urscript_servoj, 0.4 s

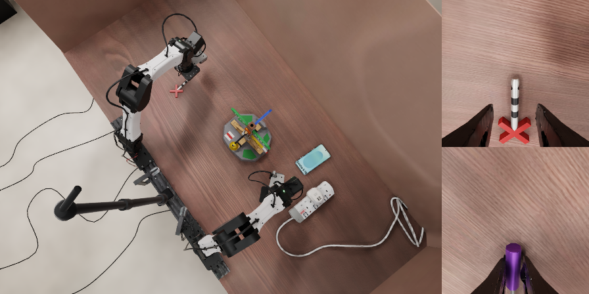R joints -1 113 71 -47 -2 -45, 346 -253 13, 1 3 -100, 67 -74 -1, 11. L joints 17 117 88 -61 0 8, 366 370 58, -1 0 -100, 17 -98 0, 38. Camera 181 -132 1406, 8 12 -99, 81 -58 0
servoj([-0.0152, 1.9637, 1.2322, -0.8241, -0.0356, -0.7874]) # right
rq_move(226) # right
servoj([0.2905, 2.0415, 1.5385, -1.0700, -0.0013, 0.1432]) # left
rq_move(155) # left

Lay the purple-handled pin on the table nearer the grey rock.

servoj([0.0036, 1.9020, 1.2874, -0.8745, -0.0342, -0.7861]) # right
rq_move(255) # right
rq_move(156) # left
